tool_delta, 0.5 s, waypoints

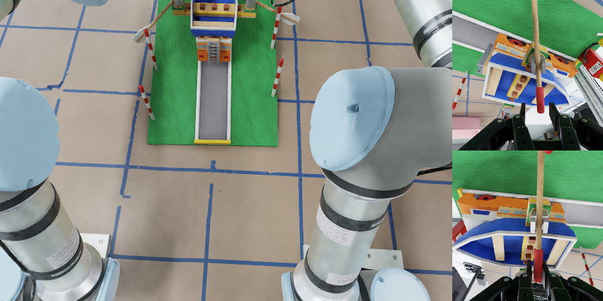R 24 621 695, -56 82 7, 8 14 -99, 17. L -86 599 711, 54 78 33, -37 -13 92, 39. Camera 900, 1 92 39, 100 -1 0

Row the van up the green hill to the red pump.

R501482498510500514501 L496509463500500500501
